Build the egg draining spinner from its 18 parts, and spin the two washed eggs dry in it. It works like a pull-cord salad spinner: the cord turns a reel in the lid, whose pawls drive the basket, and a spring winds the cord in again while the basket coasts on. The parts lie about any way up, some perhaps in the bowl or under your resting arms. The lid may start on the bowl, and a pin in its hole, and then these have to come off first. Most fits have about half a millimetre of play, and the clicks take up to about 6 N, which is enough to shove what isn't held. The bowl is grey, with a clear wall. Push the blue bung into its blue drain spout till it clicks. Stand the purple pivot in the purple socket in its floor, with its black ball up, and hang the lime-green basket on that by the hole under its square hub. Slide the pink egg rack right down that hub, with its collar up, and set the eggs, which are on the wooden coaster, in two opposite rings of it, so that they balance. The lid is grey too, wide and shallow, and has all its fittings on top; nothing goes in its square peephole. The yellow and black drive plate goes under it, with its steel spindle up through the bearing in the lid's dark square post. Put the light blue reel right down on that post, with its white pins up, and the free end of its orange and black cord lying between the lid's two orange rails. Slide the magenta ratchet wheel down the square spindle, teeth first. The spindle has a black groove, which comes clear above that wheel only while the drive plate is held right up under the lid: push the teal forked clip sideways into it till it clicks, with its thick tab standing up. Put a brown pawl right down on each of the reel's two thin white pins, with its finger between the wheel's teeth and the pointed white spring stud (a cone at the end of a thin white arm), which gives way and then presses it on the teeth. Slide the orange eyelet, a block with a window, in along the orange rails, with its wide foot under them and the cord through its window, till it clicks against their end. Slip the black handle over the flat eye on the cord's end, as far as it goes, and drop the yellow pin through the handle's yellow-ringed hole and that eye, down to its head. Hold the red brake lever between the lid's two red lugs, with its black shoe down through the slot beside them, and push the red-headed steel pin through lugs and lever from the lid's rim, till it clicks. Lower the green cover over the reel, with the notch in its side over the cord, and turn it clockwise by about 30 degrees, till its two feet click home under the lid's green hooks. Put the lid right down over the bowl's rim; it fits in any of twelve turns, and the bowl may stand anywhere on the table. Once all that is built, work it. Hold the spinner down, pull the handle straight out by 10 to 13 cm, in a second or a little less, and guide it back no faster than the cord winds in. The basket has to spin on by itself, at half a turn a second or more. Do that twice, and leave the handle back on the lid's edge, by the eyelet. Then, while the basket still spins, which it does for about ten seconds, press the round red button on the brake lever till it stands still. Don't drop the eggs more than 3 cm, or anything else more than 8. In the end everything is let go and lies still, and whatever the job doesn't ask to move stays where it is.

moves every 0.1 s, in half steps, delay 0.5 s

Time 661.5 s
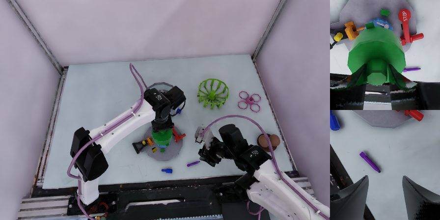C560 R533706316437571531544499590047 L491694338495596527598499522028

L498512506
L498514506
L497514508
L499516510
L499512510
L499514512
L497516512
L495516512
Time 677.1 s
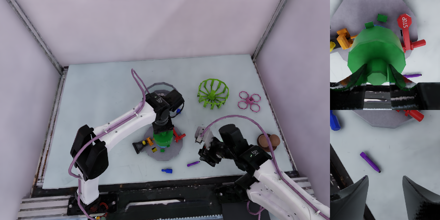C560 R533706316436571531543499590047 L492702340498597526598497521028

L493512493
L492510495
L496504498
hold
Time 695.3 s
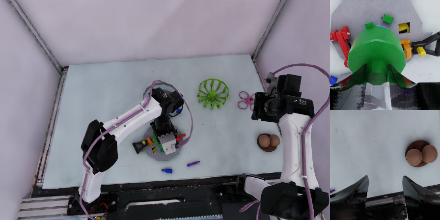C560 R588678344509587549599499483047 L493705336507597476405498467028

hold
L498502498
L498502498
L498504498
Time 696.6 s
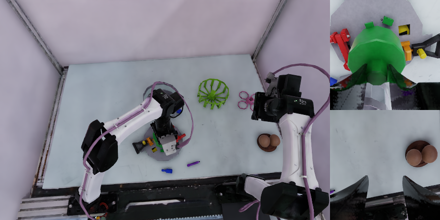C560 R588678344509587549599499483047 L493706335506597475405498468028

L500502502
L500500502
L500502502
hold
L500502502
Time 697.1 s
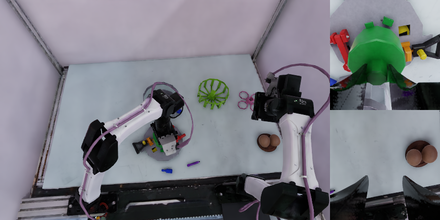C560 R588678344509587549599499483047 L493707335506597475405498468028

hold
L500502502
hold
hold
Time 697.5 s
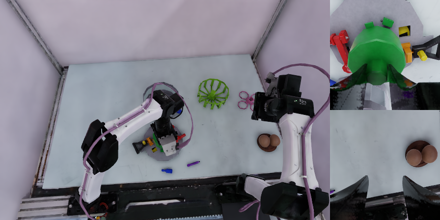C560 R588678344509587549599499483047 L493708335506597475405498468028

L500496502
L500496502
hold
hold
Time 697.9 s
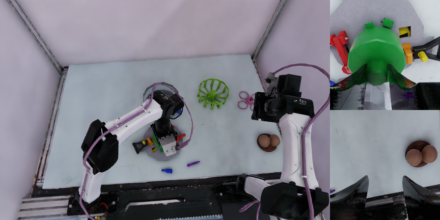C560 R588678344509587549599499483047 L493709335506597475405498468028

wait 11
L500502502
L500508502
L500510502
L500512502
L500512500
L500514500
L500514500
L498514500
L498512500
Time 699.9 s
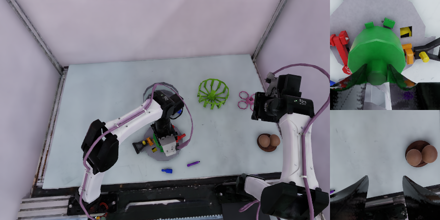C560 R588678344509587549599499483047 L493709335507597475405498467028

L498510500
L498508500
L500506500
L500506500
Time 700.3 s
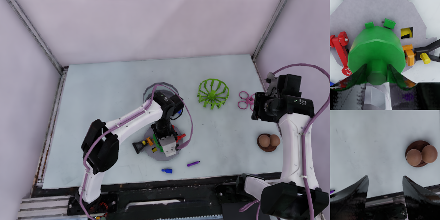C560 R588678344509587549599499483047 L493710335507597476405498467028

L498506500
L498506500
L498504500
L500504500
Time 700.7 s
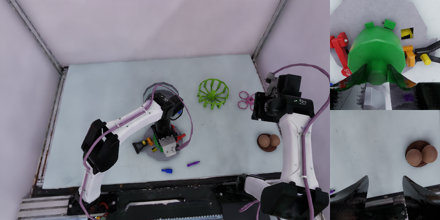C560 R588678344509587549599499483047 L493711335507597476405498467028

L500504500
L500504500
L500504500
L500504500
L500504500
L500504500
L500504500
L500504500
L500504500
hold
hold
L500504500
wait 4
L500504500500500502523
L498504500500498502523
L498502500500498502521
L494504500
L494504498
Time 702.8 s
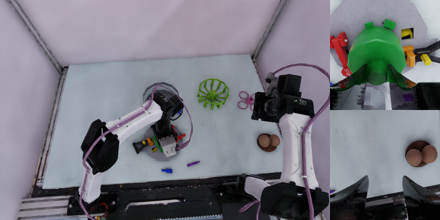C560 R588678344509587549599499483047 L493711335507597476405499467028

L494504498
L496502498
L494502498
L494502498
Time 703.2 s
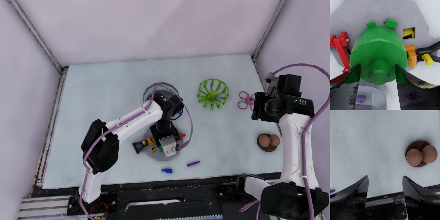C560 R588678344509587549599499483047 L494711335508597476405499468049

L494502498
L496500498498482502500
L498496498498466502500
L500494498498450500500
L502490496498442500500
L504486498500436498500
L504484500500434498500
L502484502502434498500
L502484504502434496500
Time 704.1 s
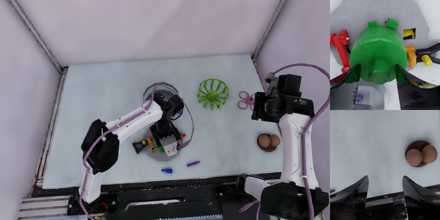C560 R588678344509587549599499483047 L494711336508597477408499462049

L504484502502434496500
L506484500502434496500
L506484500502432496500
L504484502502432498500
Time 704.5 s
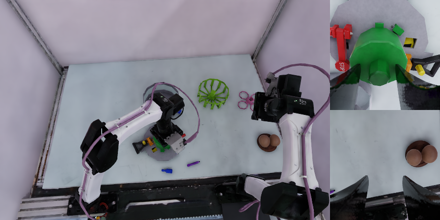C560 R588678344509587549599499483047 L495711336514597478421498439049

L500484504502432498500
L500484506504432498500
L496484504504432498500
L496484504504432500500
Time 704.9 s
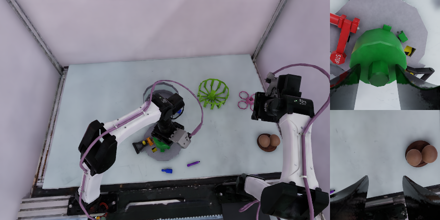C560 R588678344509587549599499483047 L495711336520597483441498419049

L496486504504432500500
L496486506502432498500
L493486507504434498500
L491486509504434498500
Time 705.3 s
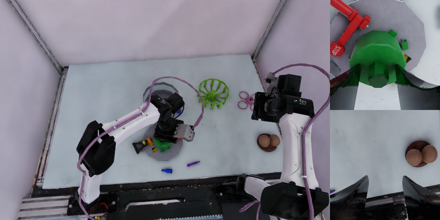C560 R588678344509587549599499483047 L496711336524596489467497406049

L489486509504436498500
L489486509504438498500
L492486505504454498500
L492486501504468498500
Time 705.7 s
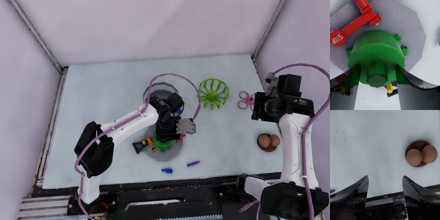C560 R588678344509587549599499483047 L496711337525597496496497400049

L492486499504480498500
L492486499504488498500
L492486499504492498500
L492486497504494498500
